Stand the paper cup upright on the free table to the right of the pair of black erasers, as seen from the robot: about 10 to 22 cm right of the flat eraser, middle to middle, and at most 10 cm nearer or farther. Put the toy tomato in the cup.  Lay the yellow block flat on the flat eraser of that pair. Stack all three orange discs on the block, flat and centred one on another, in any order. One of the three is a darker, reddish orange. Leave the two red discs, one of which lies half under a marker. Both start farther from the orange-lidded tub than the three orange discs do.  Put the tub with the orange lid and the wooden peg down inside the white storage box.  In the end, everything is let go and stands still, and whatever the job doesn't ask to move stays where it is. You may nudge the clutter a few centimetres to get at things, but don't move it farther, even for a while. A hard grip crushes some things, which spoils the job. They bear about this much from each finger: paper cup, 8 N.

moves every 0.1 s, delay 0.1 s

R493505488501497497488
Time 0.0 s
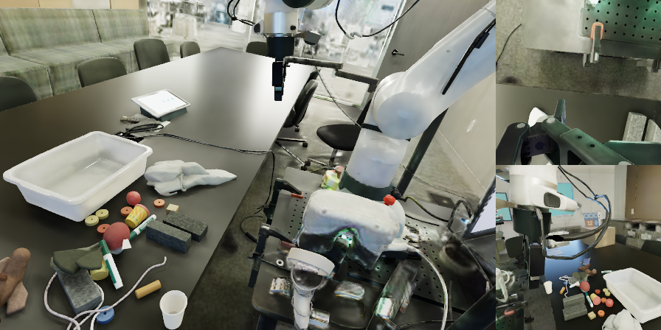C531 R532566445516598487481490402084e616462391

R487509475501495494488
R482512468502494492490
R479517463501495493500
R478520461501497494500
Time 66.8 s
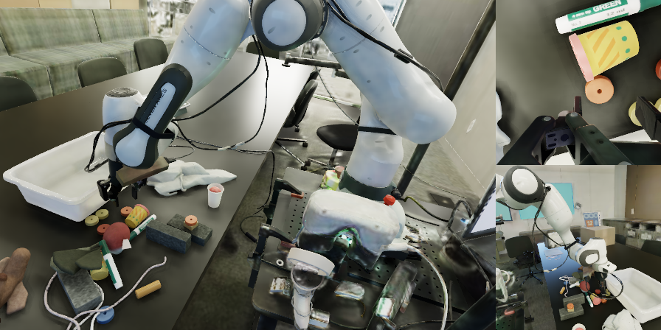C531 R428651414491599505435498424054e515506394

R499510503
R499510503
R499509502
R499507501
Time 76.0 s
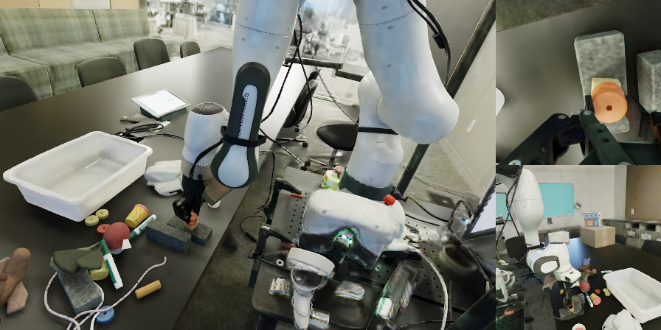C531 R480647401491599506446500416034e530484390

hold
R501500500500500500520
R501500500500500500520
R501500500500500500520
R501500500500500500513
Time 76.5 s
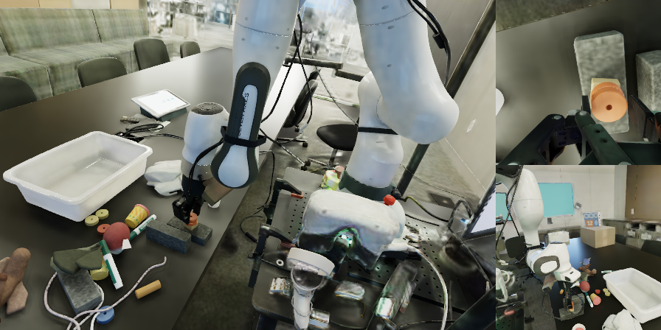C531 R480647401491599506446500416045e530484390

hold
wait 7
R500478499
R499456499500499500500
R486450497500498500500
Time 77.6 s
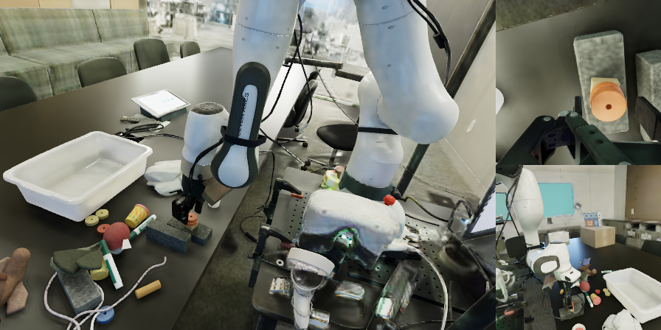C531 R479646401491599506447500415054e531483390

R477450495
R472457492500497498500
R465472491500497498500
R459484492500498498500
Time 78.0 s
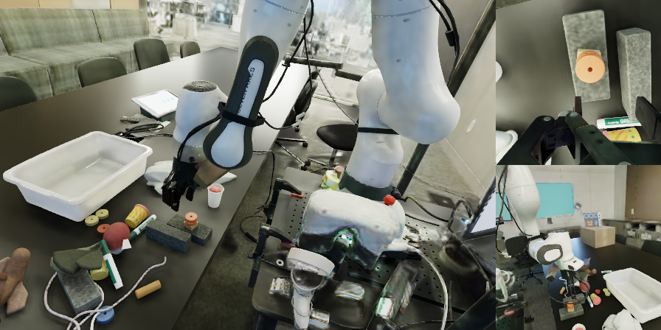C531 R472634400489599505449499414054e538477390

R455492493501498497500
R452498493501498497500
R450502492501497497500
R449504491501497497500
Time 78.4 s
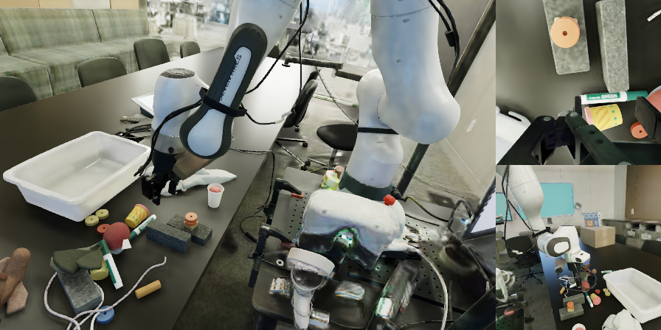C531 R459630398489599504450498414054e537478390

R448505490501497497500
R447505490501497497500
R447505490501497498500
R447507490500497498500
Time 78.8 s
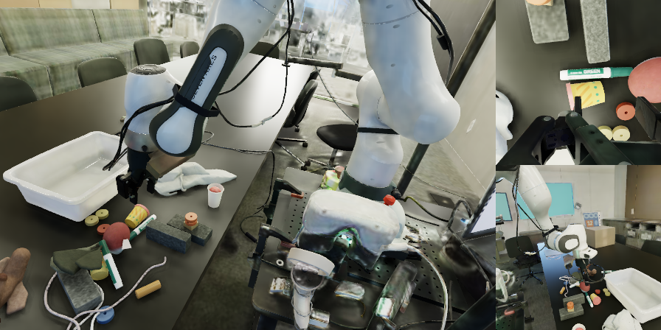C531 R445630397489599505452499412054e531483388

R448510490500497497500
R449512490500497497500
R453523492500497497500
R459532493500497498500
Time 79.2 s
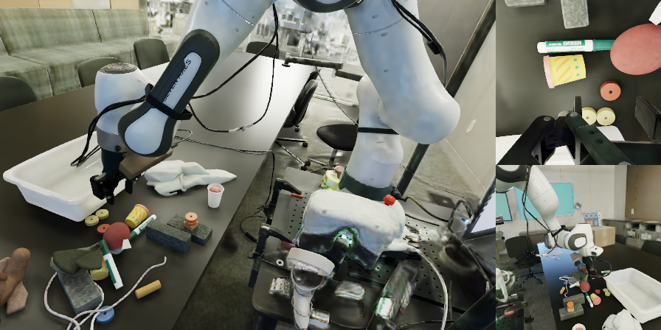C531 R431632395489599505454499411054e525491387

R465538494500497498500
R475531494500498497500
R482528494499498497500
R487524494499498498500
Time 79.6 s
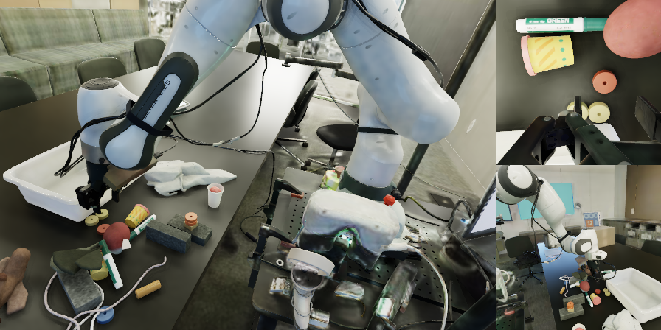C531 R423641394489599505455500411054e518501387

R491521494499498498500
R493519495
R493516494
R493513494
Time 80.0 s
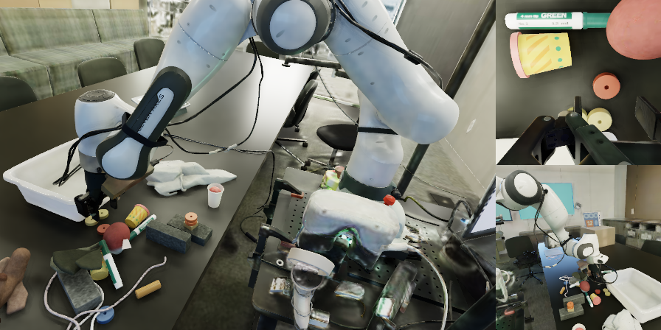C531 R422648395490599505456501410054e515507388

R493511493
R493510493
R493510494
R493510494
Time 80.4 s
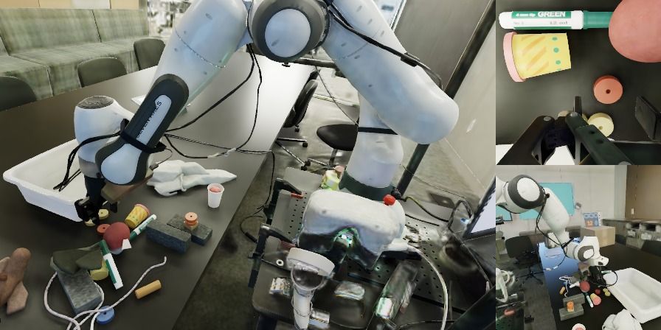C531 R421651395491599505456501410054e514510388

R494507494
R494504493
R494502493
R494501493
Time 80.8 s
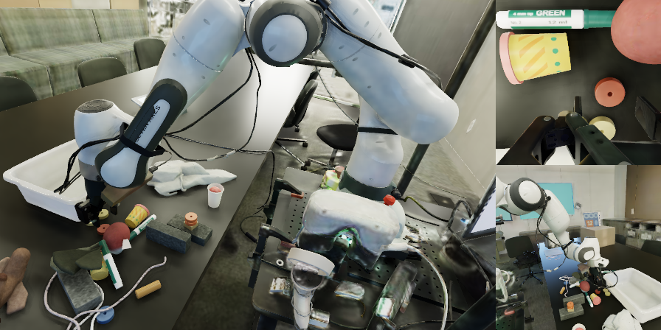C531 R421653395491599505456501410054e514512388

R494501493
R496501494
R498501496
R500501498
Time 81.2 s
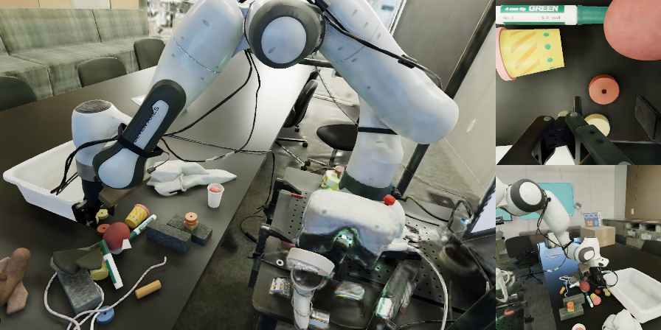C531 R419653394490599505457500410054e513513388

hold
hold
R502499499
R502499499
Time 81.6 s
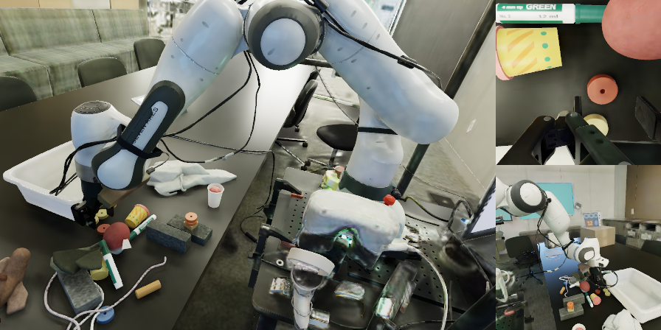C531 R419654393490599505457500410054e513513388

hold
hold
hold
R500506500
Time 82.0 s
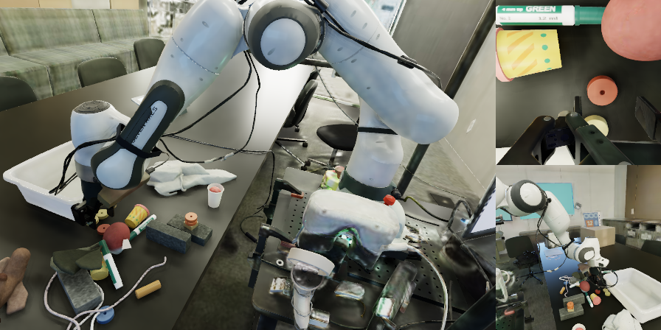C531 R419654393491599504457500410054e513513388

R500511500
R499516501
R498517501
R497516501
R495514501
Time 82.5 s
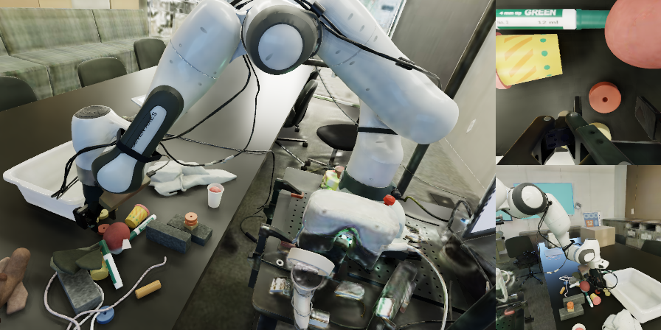C531 R420657393492600504457501410054e512515388

R495512501
R496511501
R498511501
R497508502
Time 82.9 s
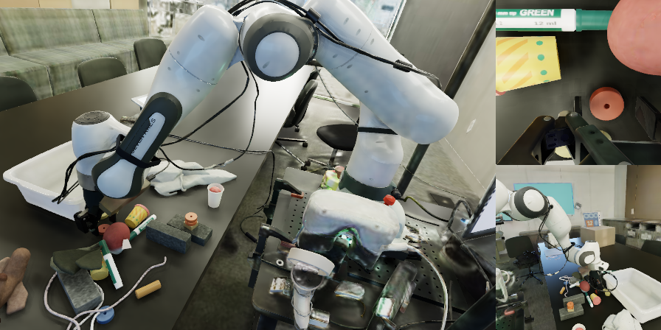C531 R420660393493600505457501410054e512518387

R496506501
R495504501
R495502501
R496502501
